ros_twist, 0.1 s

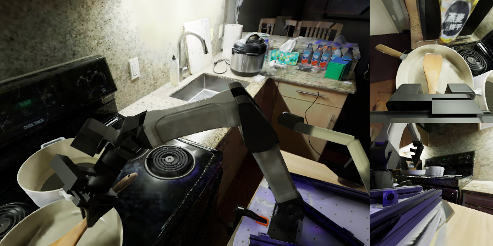R 407 327 157, 18 73 -66, 98 -21 3, 15. Camera 65 471 629, 42 -72 -55, -86 -51 0

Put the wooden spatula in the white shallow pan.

twist: {linear: {x: -0.014, y: -0.001, z: -0.071}, angular: {x: 0.04, y: 0.12, z: -0.03}}
gripper: {position: 0.000}
